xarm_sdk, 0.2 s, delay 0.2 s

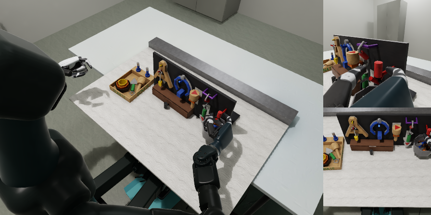R 606 -212 204, 72 69 2, 69 -72 0, 38, tips -6 63 201, 1 116 198, -12 80 139, -35 88 135, -57 99 133. L 376 350 257, 15 -99 -1, 98 14 16, 34, tips -16 79 183, -7 166 173, 5 111 123, 28 117 119, 51 127 115. Camera 28 -422 942, 47 43 -77, 67 -74 0
right.set_servo_cartesian([605.5, -211.9, 203.5, 14.8, -89.1, -151.2])
right.set_gripper_position(342)
right.move_thumb(-5.5, 62.8, 201.1)
right.move_index(0.5, 116.5, 198.2)
right.move_middle(-12.1, 80.2, 138.6)
right.move_ring(-34.9, 88.4, 134.7)
right.move_little(-57.3, 99.3, 133.3)
left.set_servo_cartesian([376.1, 350.0, 256.7, 93.9, 80.7, 12.3])
left.set_gripper_position(304)
left.move_thumb(-16.2, 78.8, 182.9)
left.move_index(-7.1, 166.1, 173.0)
left.move_middle(4.9, 110.8, 123.1)
left.move_ring(28.0, 117.2, 118.8)
left.move_little(51.2, 127.4, 115.0)

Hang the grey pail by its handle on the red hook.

right.set_servo_cartesian([605.5, -211.9, 205.3, 14.9, -88.6, -151.3])
right.set_gripper_position(411)
left.set_servo_cartesian([376.2, 350.1, 256.7, 94.3, 80.7, 12.7])
left.set_gripper_position(354)
left.move_index(-7.1, 165.6, 173.0)
